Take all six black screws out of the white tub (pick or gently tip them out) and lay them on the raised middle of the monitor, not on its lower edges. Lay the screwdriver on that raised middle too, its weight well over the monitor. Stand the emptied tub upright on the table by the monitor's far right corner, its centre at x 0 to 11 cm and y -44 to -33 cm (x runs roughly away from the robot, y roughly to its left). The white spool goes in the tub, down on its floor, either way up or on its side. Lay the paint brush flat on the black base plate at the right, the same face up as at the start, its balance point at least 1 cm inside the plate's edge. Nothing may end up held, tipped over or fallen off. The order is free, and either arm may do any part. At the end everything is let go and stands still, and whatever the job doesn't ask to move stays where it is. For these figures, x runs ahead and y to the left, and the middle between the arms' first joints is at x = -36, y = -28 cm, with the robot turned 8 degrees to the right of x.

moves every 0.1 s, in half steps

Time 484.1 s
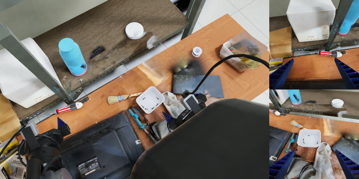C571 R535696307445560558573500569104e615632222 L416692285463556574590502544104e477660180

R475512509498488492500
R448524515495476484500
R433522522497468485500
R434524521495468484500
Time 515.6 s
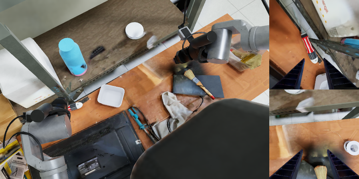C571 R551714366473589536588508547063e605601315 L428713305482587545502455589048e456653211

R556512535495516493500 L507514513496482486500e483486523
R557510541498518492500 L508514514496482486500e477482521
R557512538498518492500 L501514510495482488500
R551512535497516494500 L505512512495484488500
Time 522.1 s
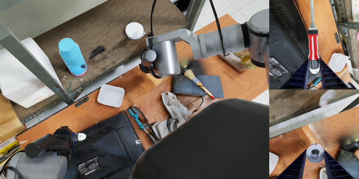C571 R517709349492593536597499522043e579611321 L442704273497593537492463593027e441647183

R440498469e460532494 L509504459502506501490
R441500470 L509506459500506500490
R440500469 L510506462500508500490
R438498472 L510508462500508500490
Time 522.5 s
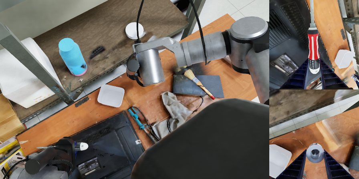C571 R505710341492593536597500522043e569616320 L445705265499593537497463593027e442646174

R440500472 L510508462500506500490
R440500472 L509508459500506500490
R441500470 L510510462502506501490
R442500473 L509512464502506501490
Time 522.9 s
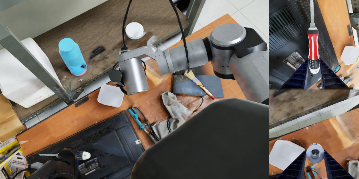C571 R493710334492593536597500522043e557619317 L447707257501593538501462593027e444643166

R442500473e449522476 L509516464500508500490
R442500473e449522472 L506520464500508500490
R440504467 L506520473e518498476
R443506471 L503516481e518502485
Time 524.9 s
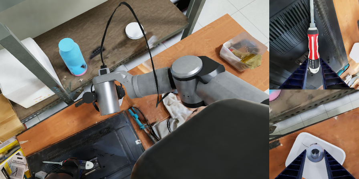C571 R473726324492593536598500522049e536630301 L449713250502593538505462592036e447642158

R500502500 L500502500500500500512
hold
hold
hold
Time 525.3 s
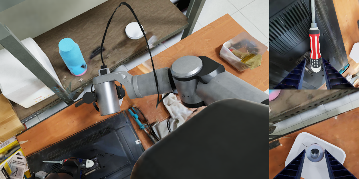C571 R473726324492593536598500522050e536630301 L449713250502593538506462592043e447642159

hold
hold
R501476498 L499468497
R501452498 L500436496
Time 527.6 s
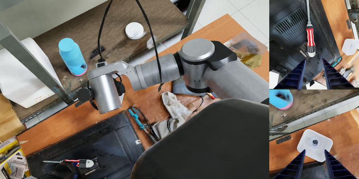C571 R474707321492593537598500522050e540622309 L449696247502593538505462592043e443637156

hold
hold
hold
hold
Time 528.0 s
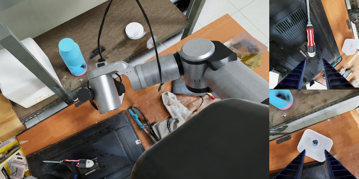C571 R474707322492593537598500522050e540622309 L449696247502593538505462592043e443637156

hold
hold
hold
hold
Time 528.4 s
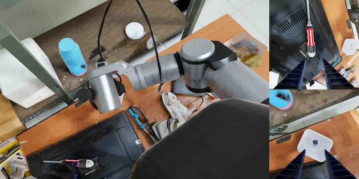C571 R474707322492593537598500522050e540622309 L449696247502593538505462592043e443637156

hold
hold
hold
hold
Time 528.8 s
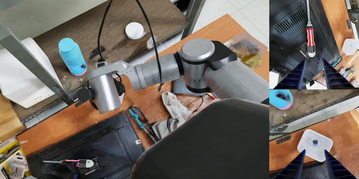C571 R474707322492593537598500522050e540622309 L449696247502593538505462592043e443637156

done
